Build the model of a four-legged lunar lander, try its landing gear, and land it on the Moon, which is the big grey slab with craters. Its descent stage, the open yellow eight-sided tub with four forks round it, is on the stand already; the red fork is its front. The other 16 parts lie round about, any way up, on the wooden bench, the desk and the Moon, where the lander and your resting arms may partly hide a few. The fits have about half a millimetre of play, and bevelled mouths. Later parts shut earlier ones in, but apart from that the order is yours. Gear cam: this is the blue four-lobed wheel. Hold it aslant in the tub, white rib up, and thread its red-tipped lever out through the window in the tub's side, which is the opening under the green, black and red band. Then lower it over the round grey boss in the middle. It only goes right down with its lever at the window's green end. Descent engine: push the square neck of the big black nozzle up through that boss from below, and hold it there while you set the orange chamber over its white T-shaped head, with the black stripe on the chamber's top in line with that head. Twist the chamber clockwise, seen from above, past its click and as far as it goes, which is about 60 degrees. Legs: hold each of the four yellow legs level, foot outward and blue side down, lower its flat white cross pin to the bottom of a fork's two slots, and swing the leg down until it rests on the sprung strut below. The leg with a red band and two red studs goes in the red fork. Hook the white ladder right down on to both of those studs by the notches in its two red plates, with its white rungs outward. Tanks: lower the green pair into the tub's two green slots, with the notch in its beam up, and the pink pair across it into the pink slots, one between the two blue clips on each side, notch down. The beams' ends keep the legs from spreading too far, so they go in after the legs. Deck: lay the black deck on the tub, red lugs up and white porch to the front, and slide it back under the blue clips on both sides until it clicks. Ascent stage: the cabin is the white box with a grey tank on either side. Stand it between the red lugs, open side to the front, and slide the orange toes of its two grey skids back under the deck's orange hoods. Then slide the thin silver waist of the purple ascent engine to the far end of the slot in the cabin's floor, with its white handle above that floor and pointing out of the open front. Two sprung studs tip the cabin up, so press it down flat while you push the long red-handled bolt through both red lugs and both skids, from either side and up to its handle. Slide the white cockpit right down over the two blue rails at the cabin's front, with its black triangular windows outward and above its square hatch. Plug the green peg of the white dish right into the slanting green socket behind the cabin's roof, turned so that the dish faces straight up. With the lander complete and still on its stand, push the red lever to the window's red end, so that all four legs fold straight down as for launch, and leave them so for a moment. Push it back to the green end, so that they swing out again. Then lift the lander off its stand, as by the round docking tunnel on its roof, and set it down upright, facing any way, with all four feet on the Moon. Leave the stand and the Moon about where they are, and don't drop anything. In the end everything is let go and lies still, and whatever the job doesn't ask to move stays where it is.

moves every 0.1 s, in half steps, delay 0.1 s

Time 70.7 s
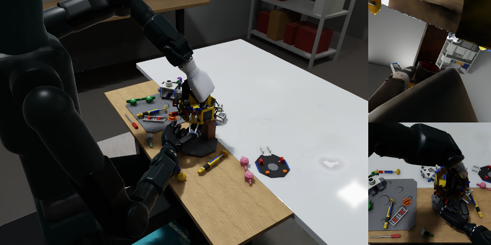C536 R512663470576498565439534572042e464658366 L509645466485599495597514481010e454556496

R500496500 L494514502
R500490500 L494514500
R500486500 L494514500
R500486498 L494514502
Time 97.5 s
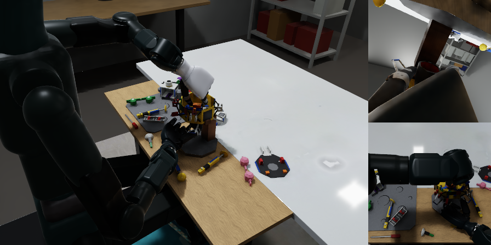C536 R512661469575499566439537570042e461659366 L513640471507597525598499479027e452583505

R500492506510500503490 L488522505502498506490
R500492504507502509490 L488522505502500506490
R498492502501502510490 L488522505502500506490
R498492500495502508490 L487522507502498506490
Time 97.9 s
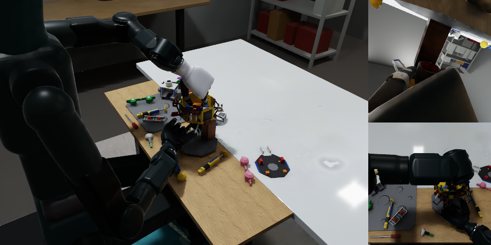C536 R512661469575498566439534571042e461659366 L513640471507597525598499479027e452583505

R500492498494500502490 L488522505502500506490
R502492496494500496490 L488522505502500506490
R502490500502500496490 L488522505502498506490
R502490502508500495490 L488522505502498506490
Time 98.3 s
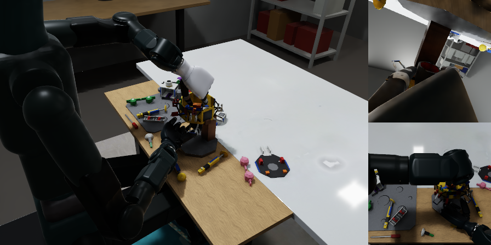C536 R512661469576503565439536570042e461659366 L513640471507597525598499479027e452583505

R502492504506500496490 L488522505502500506490
R502492502 L488522505502500506490
R502492502 L488522505502500506490
R502492502 L488522505502500506490
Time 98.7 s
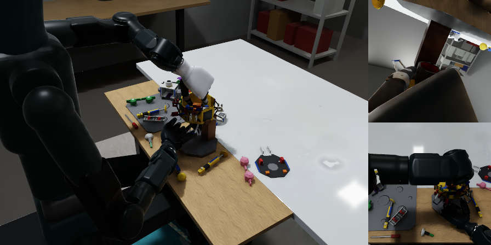C536 R512661469576500565439535571042e461659366 L513640471507597525598498479027e452583506

R502492502 L488522505502500506490
R502492502 L488522505502500506490
R502492500 L488522505502500506490
R502494500 L488522505502500506490
R502494502 L488522505502500506490
R500494500 L490522505502510506490
R502494500 L490522505501520508490
R502494500 L487522507501522508490
R500496500 L487522507500522506490
R500496500 L487522507500522506490
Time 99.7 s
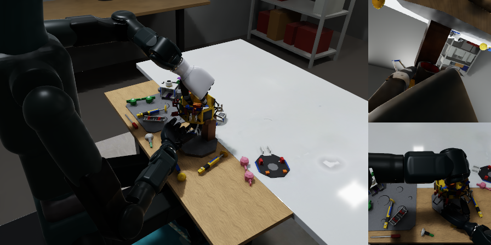C536 R512661469576500565439535571042e461659366 L513640471510596525594500465027e450583508

R500496500 L487522509500522506490
L487522509502522506490
L487522509502522506490
L487522509502514506490
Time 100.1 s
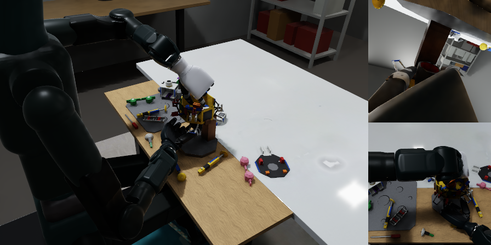C536 R512661469576500565439536571042e461659366 L513640471514597522587499450027e448582512

L487522509502504506490
L489522507502500506490
L489522507502500506490
L489522507502500506490
L489522507502500506490
L488522505502500506490
L490522505502500506490
L489522507502500506490
L490522505502514506490
L490522505502530506490
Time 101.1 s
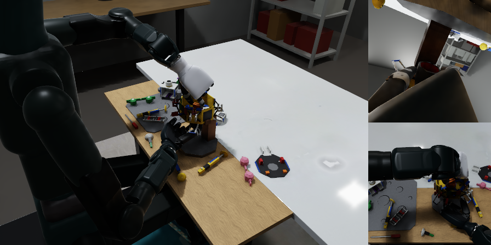C536 R512661469576500565439536571042e461659366 L513640471515597521583499445027e447582513

L489522509502536506490
L489522509502536506490
L489522509502534506490e495470508
L489522509504536506490e498462504
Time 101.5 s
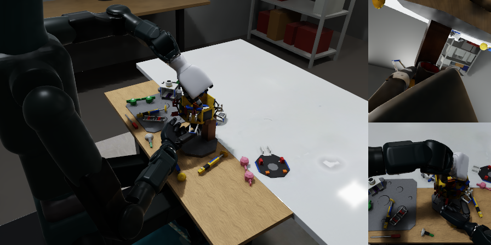C536 R512661469576500565439535571042e461659366 L513640471519597516567499426027e445579516

L489522511506536506490
L489522509504536504490
L491520511506538504490
L491520513508538505490e522426451
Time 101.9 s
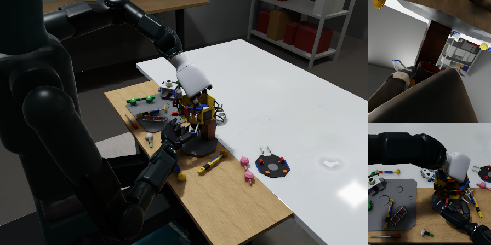C536 R512661469576500565439535571042e461659366 L513640470523597509547497412027e445568515

L491520513510538505490
L491522511510540505490
L491522509508538505490
L491520509508538505490
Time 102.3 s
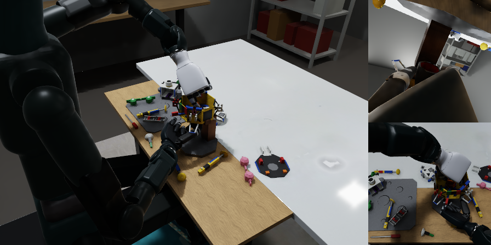C536 R512661469576500565439536571042e461659366 L514640471525597503522498402027e448558508

L489522507508524505490
L489522507508510505490
L490522505508506503490
L489522507508504503490
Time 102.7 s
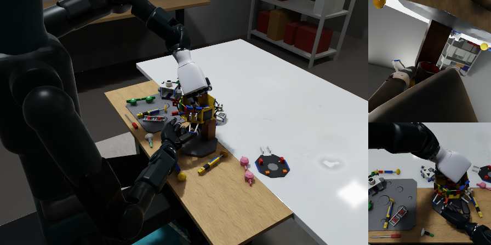C536 R512661469576500565439536571042e461659366 L514640471525597501510498401027e450557504

L488520505506504504490
L488522505506504504490
L488522505506504504490
L488522505506504504490
R500500500500500500523 L488520505506504504490
R500500500500500500523 L488520505506504504490
R500500500500500500517 L488522505506504504490
R506522494494504504505 L488520505506504504490e507496484
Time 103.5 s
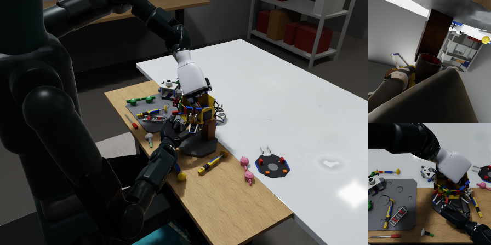C536 R511657470575496566439534571050e461659366 L514640471525597501510499400027e450556504

R495532482492504503500 L492514503504502502490e507490480
R482534473494502504500 L496506504
R474534468494502504500 L500502502502502500490
R476534470494502504500 L502500502
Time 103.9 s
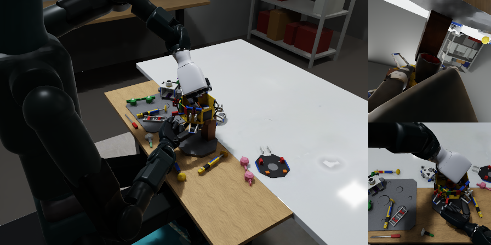C536 R510658469576497565439534572051e460660365 L514640471525597501510499400027e451554501

R480534472494502504500 L504496504500498500490e506484478
R488532479492500503500 L504496504e506482474
R489530483492500503500 L502498504
R489528483494500502500 L504498502
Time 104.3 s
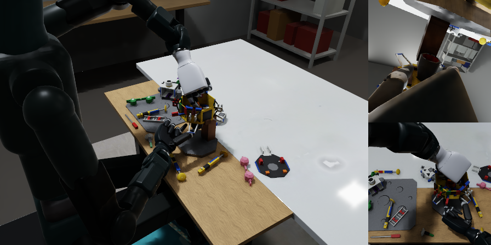C536 R507659465576497565440534572051e457660362 L514640471524597501511498401027e451553499

R487530483494502504500 L504498502
R485530481494502504500 L504498502
R485530483494500504500 L504498502
R489530485494500502500
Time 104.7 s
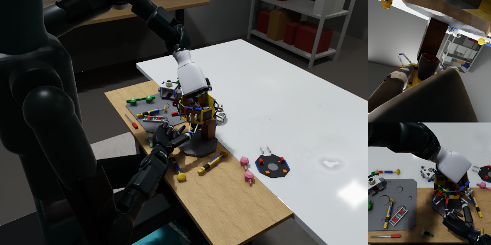C536 R505660464576498565440534572051e455660360 L514640471524597501511499401027e452553498

R493526487494500502500
R495524492494500502500
R497524492494500502500
R496522494494500504500
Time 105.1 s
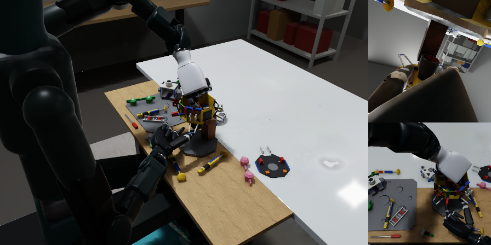C536 R504661463576498565440534572051e454660359 L514640471524597501511499401027e452553498

R496522494494500504500
R498518494
R498512496
R500510498
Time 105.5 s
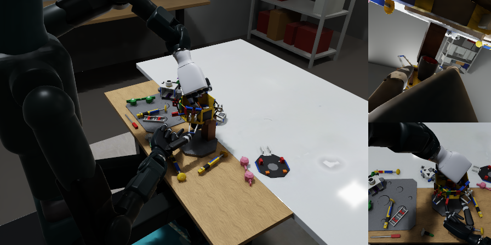C536 R504662462576499565439535572051e454660359 L514640471524597501510499401027e452553498

R500504500
hold
hold
hold
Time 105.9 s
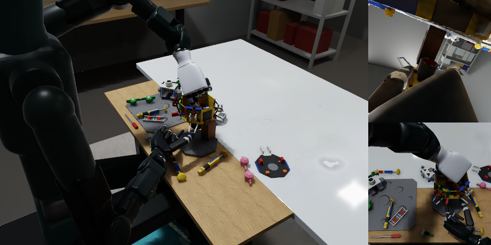C536 R504663462576500565439535571051e454660358 L514640471524597501510499401027e452553498

hold
R473512492496498500477
R447524482492496499477
R432532475490494501491
R455526479494498502500
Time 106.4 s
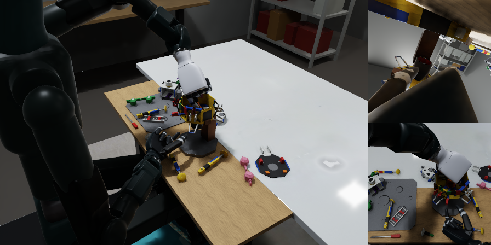C536 R498666460575502567438538569034e451660356 L514640471524597501510499401027e452553498

R451512484494496496500
R437502487495494490500
R425500486497494490500
R451504486496496494500
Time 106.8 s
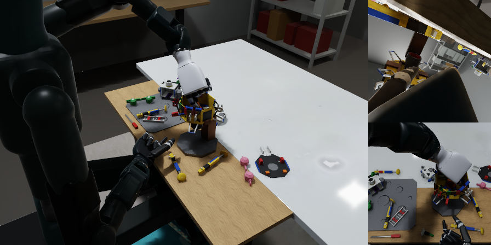C536 R486668458572501570437545564034e445660351 L514640471524597501510499401027e452553498

R452480496501496484500
R441456508502492468500
R441442518509490465500
R456438521511492465500
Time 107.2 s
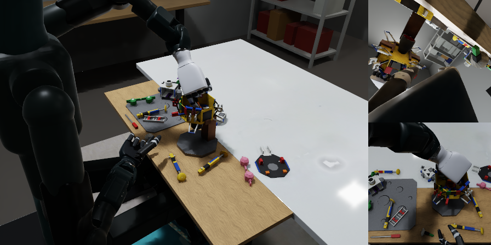C536 R475664458567490574443556560034e441660349 L514640471524597501510499401027e452553498

R466434526513494465500e493506520
R468430528515494465500e496508526
R468428532515492465500
R467428534517492465500
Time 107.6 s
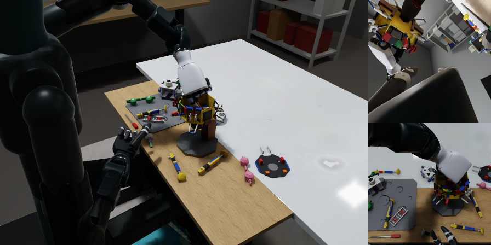C536 R468653462559470575456566561034e440661352 L514640471524597501510499401027e452553498

R470428532517492463500
R468430532517492463500
R468432532517492463500
R466434532517490463500
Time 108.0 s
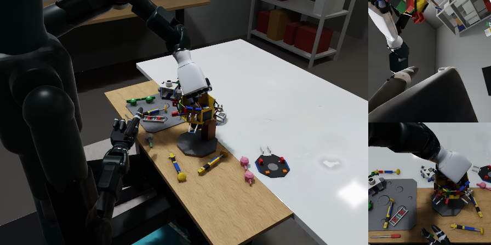C536 R462641468544450574471570565034e444662357 L514640471524597501510499401027e452553498

R464438529517490461500
R462440529517492461500
R460446529515492463500
R460446527517492463500
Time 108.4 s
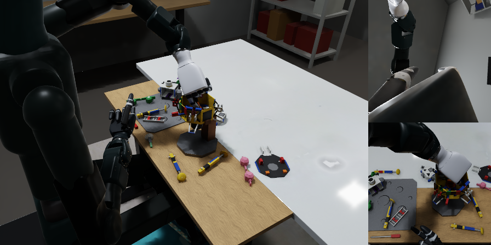C536 R455631473525434570487570570034e449662363 L514640471524597501510499401027e452553498

R458450525517490463500
R456454527515490463500
R454456525515492461500
R454458525517492461500
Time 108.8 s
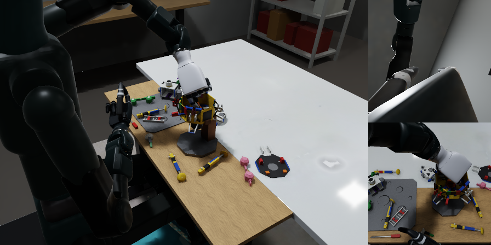C536 R446622478500423564504564577034e455661372 L514640471524597501510499401027e452553498

R452464525515490463500
R452466523515490463500
R452470521515492461500e523490548
R450474522515492461500e521488548
